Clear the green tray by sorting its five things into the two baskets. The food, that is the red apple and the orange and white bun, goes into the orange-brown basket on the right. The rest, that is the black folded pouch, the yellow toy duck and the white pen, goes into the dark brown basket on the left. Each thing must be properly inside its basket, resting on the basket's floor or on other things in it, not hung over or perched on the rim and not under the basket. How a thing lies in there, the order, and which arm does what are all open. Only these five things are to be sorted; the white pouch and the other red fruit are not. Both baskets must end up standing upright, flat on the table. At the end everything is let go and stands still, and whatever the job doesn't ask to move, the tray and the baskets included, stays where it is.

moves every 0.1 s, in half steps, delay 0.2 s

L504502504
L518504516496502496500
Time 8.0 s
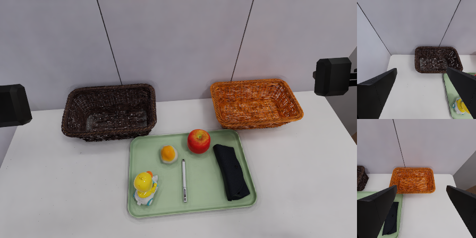C554 R579575335492562578599500511085 L416576319493560580599497511087

L539510531493502491500
L559516545489502487500
L580524556486502484500
L604534560484504482500
L626544561482502482500
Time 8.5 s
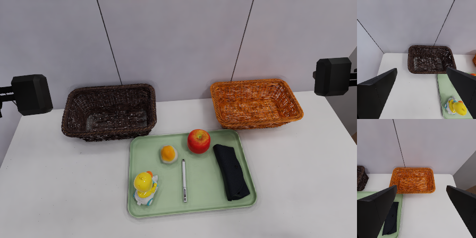C554 R579575335492562578599500511085 L425579326498565576599491510087

L650554558480502484500
L672566548477502487500
L688578530477502489500
L698590509479500492500
L705598486480500496500
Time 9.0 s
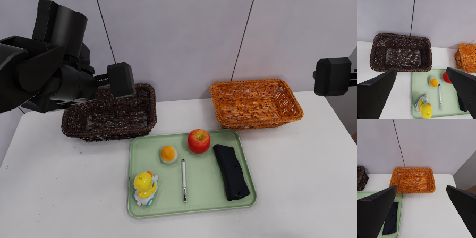C554 R579575335492562578599500511085 L461593339509577564597480511087

L704606461480500498500
L692610440484498500500
L678610422488498503500
L657606412492500503500
L634600407494500503500
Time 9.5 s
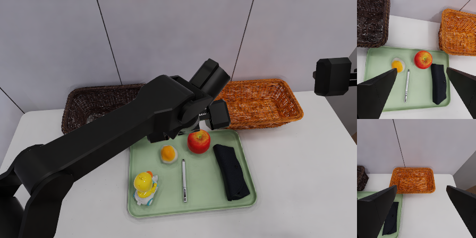C554 R579575335492562578599500511085 L511620331510586551597480515087

L607588410496500504500
L584572421498500504500
L558552438
L532532463
L512512487
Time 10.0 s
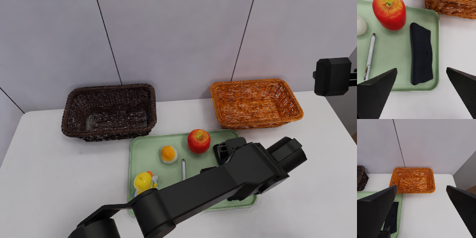C554 R579575335492562578599500511085 L539642310507588547598484515087

hold
hold
hold
hold
L501510506500500502500
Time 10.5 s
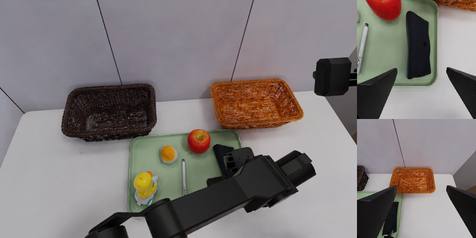C554 R579575335492562578599500511085 L542645307507588547597484516087

L501520512500498502500
L500526516
L499520512
L503520510500498500500
L503524512
L501528512
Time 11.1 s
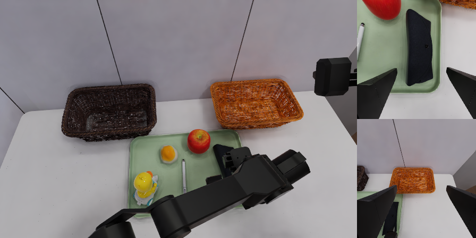C554 R579575335492562578599500511085 L542650310506588547597485517087

L501520508500498500500
L501522510
L503524512
L503526512
L501520510
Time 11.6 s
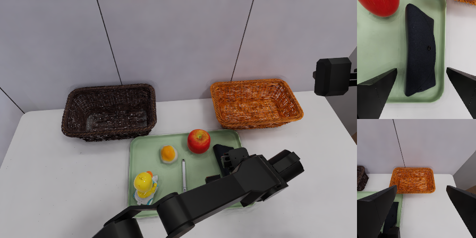C554 R579575335492562578599500511085 L542655312505588547597485518087

L501516508
L503516508
L502514504
L500510504
L500506502500500500494
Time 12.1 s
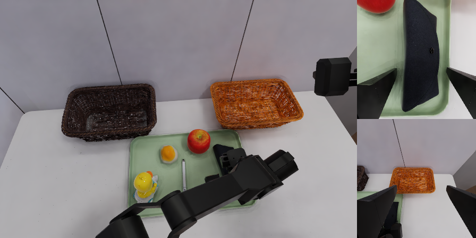C554 R579575335492562578599500511085 L542660315505588547597485518087

L502502502500500498494
L502502500500500500488
L500502500500500500488
L500500498500500500488
L500500500500500500488
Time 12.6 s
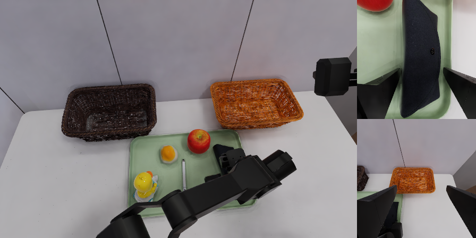C554 R579575335492562578599500511085 L542661315505588547597485518070

L502488498500500500494
L500474502500500500488
L500470500500500498494
L502468500502502496494
L500470500503500494488
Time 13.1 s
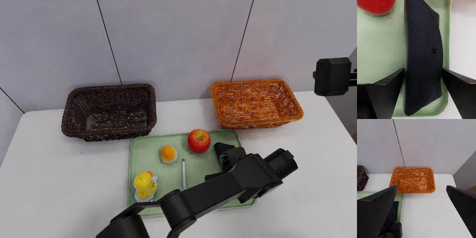C554 R579575335492562578599500511085 L542657315505588547597485518059

L500470500503500494494
L500470500502500496494
L500468498504500496494
L500470500504500496504
L500470500502500496500
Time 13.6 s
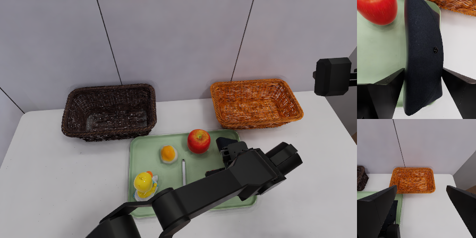C554 R579575335492562578599500511085 L542651315508587549596481518059

L500470500503500494500
L500470498503500494500
L500470500502500496500
L500470500502500496500
L500470500504500496500
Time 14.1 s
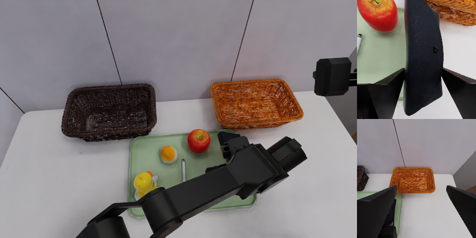C554 R579575335492562578599500511085 L543643315512585551596476517059

L500470500504500496500
L500470500502500496500
L500470498503500494500
L502468498503500494500
L500472498502502496500
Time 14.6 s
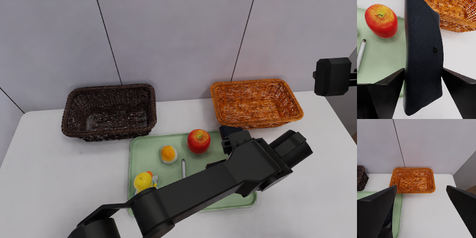C554 R579575335492562578599500511085 L543636316515583554595473517059

L500470500502500496500
L500470500502500496500
L500470500505500495500
L500468500505500495500
L500470500502500496500
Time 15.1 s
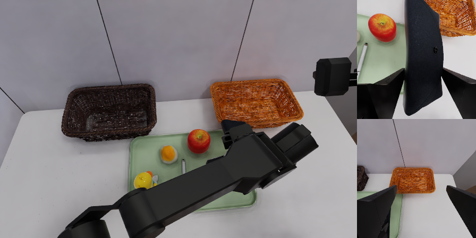C554 R579575335492562578599500511085 L543628316518581556594469516059

L502470500502500496500
L502468498
L500468500
L500474500
L500488500
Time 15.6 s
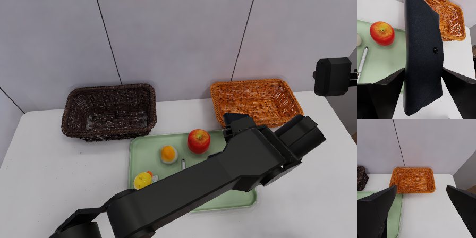C554 R579575335492562578599500511085 L543620316520579558593465515059

hold
hold
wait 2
L490500513498494498500
L460506548495478493500
L419512591489458487500
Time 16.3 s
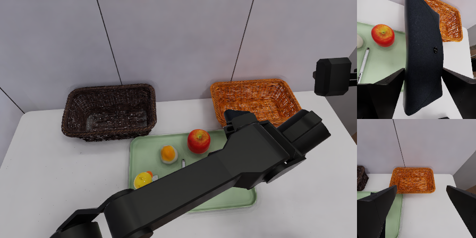C554 R579575335492562578599500511085 L543618316520579558592465515059

L374518628484438482500
L334520650483422476500
L301522650483410472500
L276526639483404470500
L263526619483402470500
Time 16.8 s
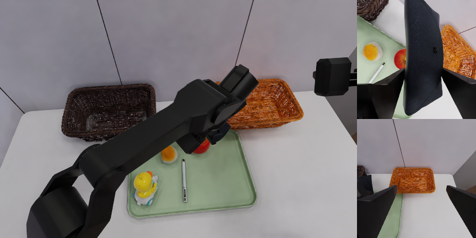C554 R579575335492562578599500511085 L513622343505583555568457559059

L262524593487404470500
L279520565491412473500
L308518540495426475500
L355514521496444481500
L412508508497466490500
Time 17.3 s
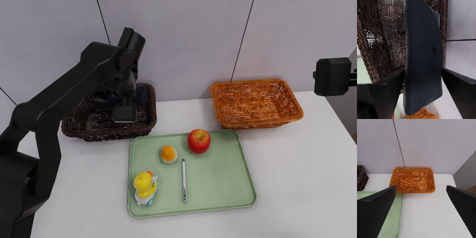C554 R579575335492562578599500511085 L455628367485590541491457590059

L470502503498486496500
hold
hold
hold
hold
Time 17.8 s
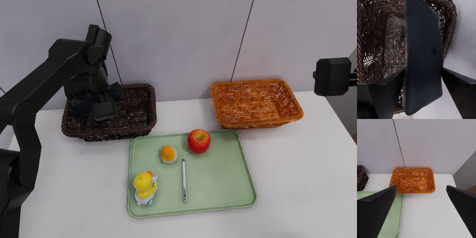C554 R579575335492562578599500511085 L439630368483592537470460587059

hold
L500512502
L500524502498500500500
L498532504496500502500
L500522502
L500522502496500500500
L500526502
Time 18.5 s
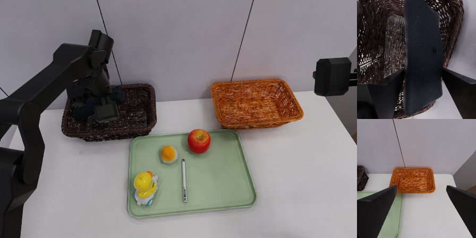C554 R579575335492562578599500511085 L439634368483592535470461587059

L502532504496500500500
L502522502
L500518504496500502500
L500524504
L500530504496500502500
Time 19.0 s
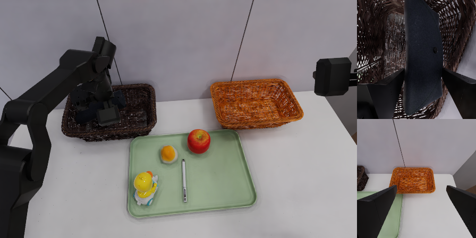C554 R579575335492562578599500511085 L439640369483593532470464588059

L500524502
L500516502
L500518502
L500516502
L500514502
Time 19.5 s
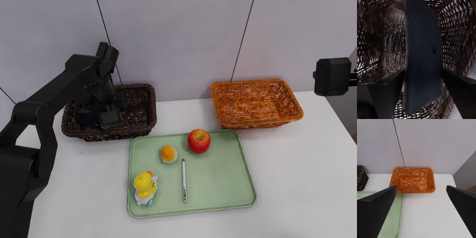C554 R579575335492562578599500511085 L439645370482594530470465589059

L500506500500500500516
L502504498500500500516
L500500498500500500510
hold
L502490496
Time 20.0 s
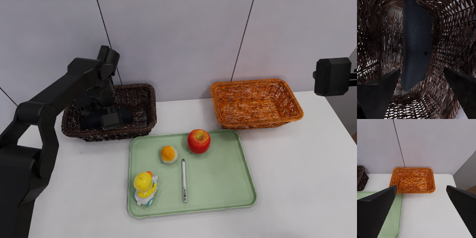C554 R579575335492562578599500511085 L439647370482594530470465589076

L503480492
L503470492500500500506
L503470490502500500506
L503470490
L505472491
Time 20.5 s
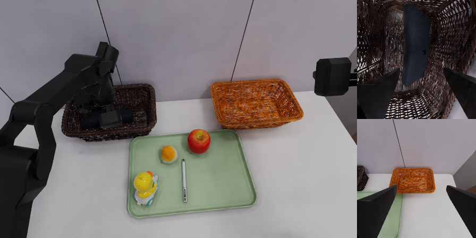C554 R579575335492562578599500511085 L439643369482594531470465589078

L505472491502500498500
L505470491
L503472492504500500500
L503474492
L503474490
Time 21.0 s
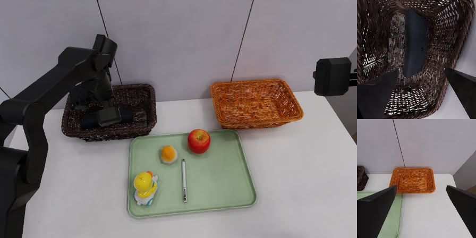C554 R579575335492562578599500511085 L440635366483593533470463588080

L503474490
L503476492
L500488498
hold
hold
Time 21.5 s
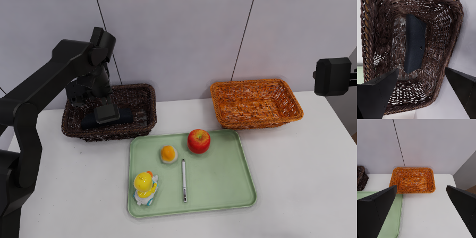C554 R579575335492562578599500511085 L441630365482593533470463588080

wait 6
L502498498500502500500
L509496493500510502500
L520494486500518504500
L531490477499528506500
L536486470499536508500
L543486463499542510500
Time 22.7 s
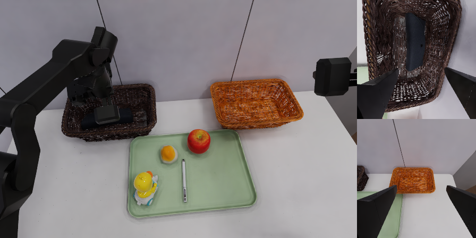C554 R579575335492562578599500511085 L444628363484592535480462590080

L545486455499548512500
L551486445498554514500
L552486438500560516500
L550488431502562516500
L549492425502566516500
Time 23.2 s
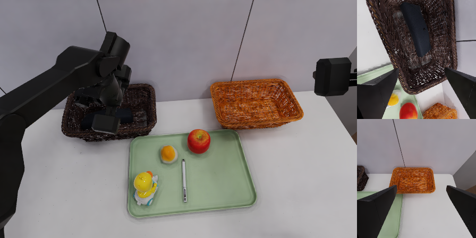C554 R579575335492562578599500511085 L455625353490592539519463591080

L543494420502568518500
L540498416504568519500
L536502414504568519500
L530506413504568519500
L524510412506566519500
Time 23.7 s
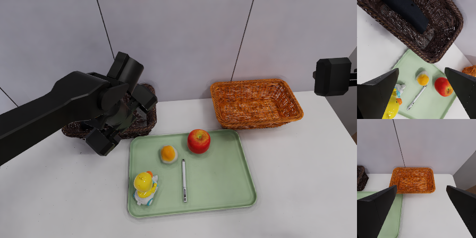C554 R579575335492562578599500511085 L467622334501590544570468564080

L518514414506564519500
L513518419506560517500
L509518423506556515500
L506518430509552513500
L503518440507546513500
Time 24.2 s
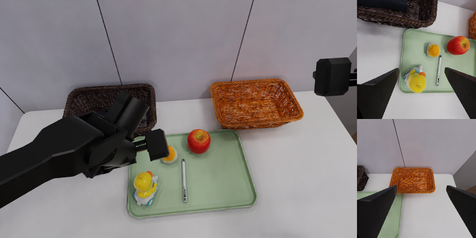C554 R579575335492562578599500511085 L473625313512589544597479515080

L500516448507538511500
L499514458505530509500
L499512470503522506500
L500508482502514504500
L501502492502506500500
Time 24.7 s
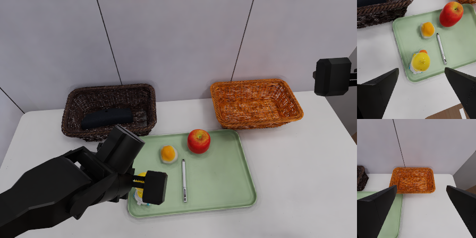C554 R579575335492562578599500511085 L474628300519588543597488481080

hold
hold
hold
hold
L500512504500504500500
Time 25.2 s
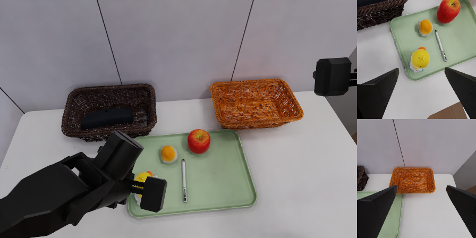C554 R579575335492562578599500511085 L474629298520588544597489476080

L503524508500506500500
L503530508500506502500
L503524506500504502500
L503524508500506500500
L503526510500506500500
L505528511500508500500
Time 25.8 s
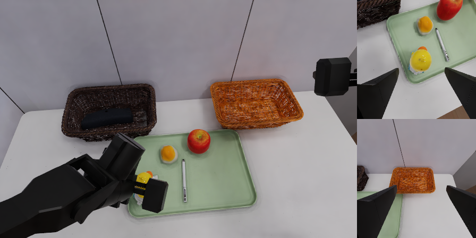C554 R579575335492562578599500511085 L475634300522588543596490473080

L505522509
L505524509
L505526511
L505528511
L505524509
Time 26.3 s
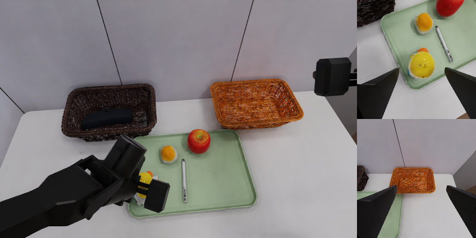C554 R579575335492562578599500511085 L476640302524588542594490468080

L503522506
L503518508
L501514506
L502510502
L500506502498502500494
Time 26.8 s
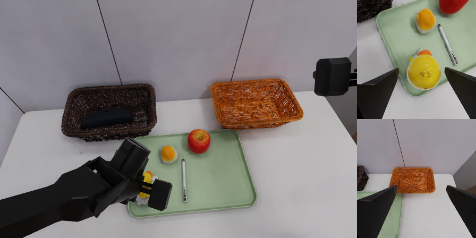C554 R579575335492562578599500511085 L477645305524588542594490469080

L500504500498502500494
L500500502500500500488
L502500500500500500488
L500500500500500500488
L500500502500500500488
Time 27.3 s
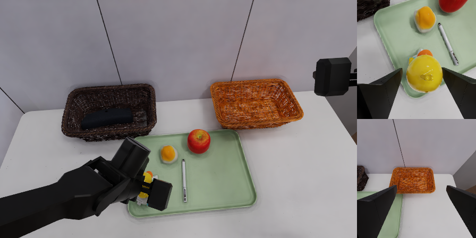C554 R579575335492562578599500511085 L477646305524588541594489468063

L500488502500500500494
L500476500500500500488
L502480500502500500488
L500482502500500500488
L500478502500500500488
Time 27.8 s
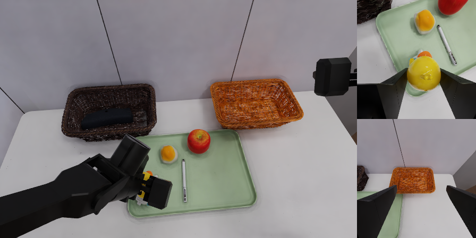C554 R579575335492562578599500511085 L477644305524588541594489468046

L500470504500500500494
L500468504500500500494
L498470504500500500494
L498470504500500500504
L500470504
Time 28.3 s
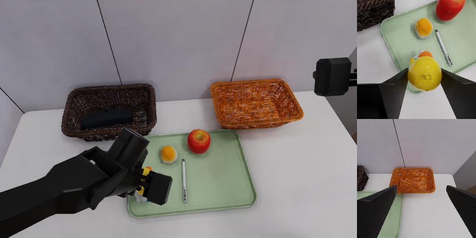C554 R579575335492562578599500511085 L477637306524588541594490468045

L502478502
L500478504
L497476508
L499470510
L499470510
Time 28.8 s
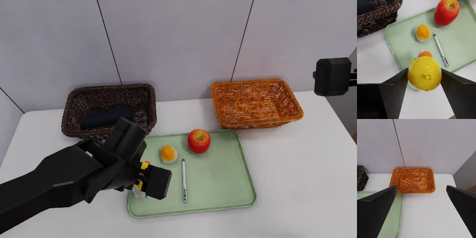C554 R579575335492562578599500511085 L477631307523588541594490468045

L499470508
L499470508
L497470508
L499478506
L499480508
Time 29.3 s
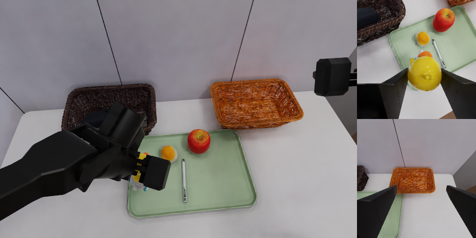C554 R579575335492562578599500511085 L477624309523588541594490468045

L499476512
L498472514
L497472512
L497472512
L497472512
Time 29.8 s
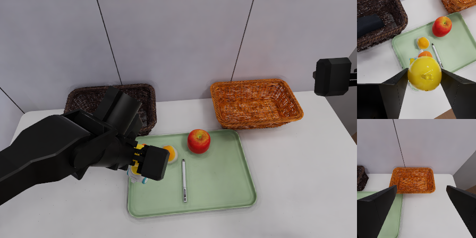C554 R579575335492562578599500511085 L476618312524588541594490468045

L499474512
L499480510
L499480512
L496478514
L499478512
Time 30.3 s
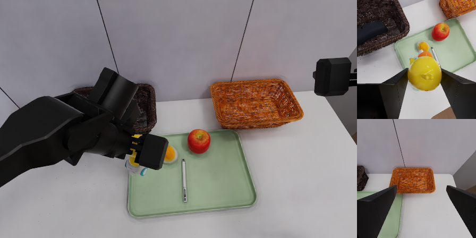C554 R579575335492562578599500511085 L476612314524588541594490468045

L499490506
hold
hold
hold
hold
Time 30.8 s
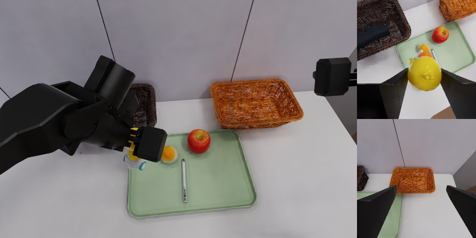C554 R579575335492562578599500511085 L475609316524588541594489468045

L502500504
L501498522500496500500
L501496544500490500500
L500494566502484498500
L498498584502480498500
L495504598500478498500
L488510607500476498500
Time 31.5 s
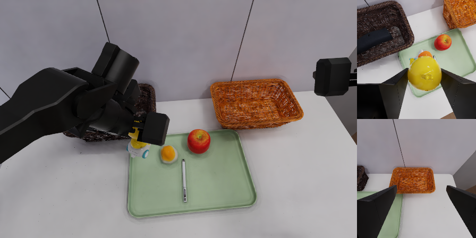C554 R579575335492562578599500511085 L476608326521588543596489475045

L483516609502476498500
L478524606502476498500
L472528601502476498500
L469530593502478498500
L469532579502480498500
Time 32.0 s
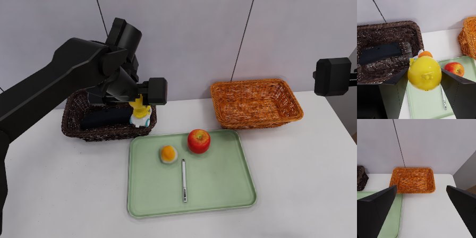C554 R579575335492562578599500511085 L471614355513587548599487497045

L473530563500482498500
L477524546500486498500
L485514526500492500500
L495506509
hold
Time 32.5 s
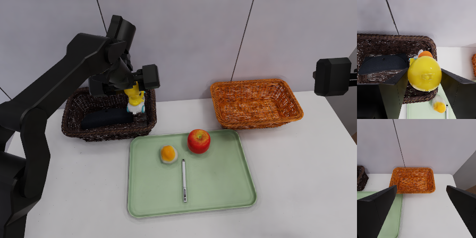C554 R579575335492562578599500511085 L464620369507587549599486510045

hold
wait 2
L500514500
L502524502
L502530502
L500520500
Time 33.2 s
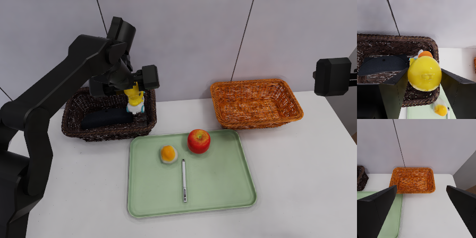C554 R579575335492562578599500511085 L464623370506587550599487511045

L500520500498500500500
L500522502
L500528502498500500500
L500522500
L500522500498500500500
